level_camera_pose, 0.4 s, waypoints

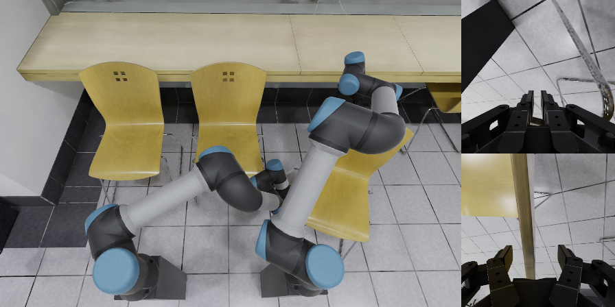R 635 907 777, 40 87 -28, 29 18 94, 56. L 343 1282 435, 39 78 -49, 49 27 83, 11. Camera 988, 1 86 52, 100 -2 0
R659727444540587472529518594056 L586821359539578451549527583011

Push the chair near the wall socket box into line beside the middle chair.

R652710446534589469536518592085 L570804367536581453555522580051
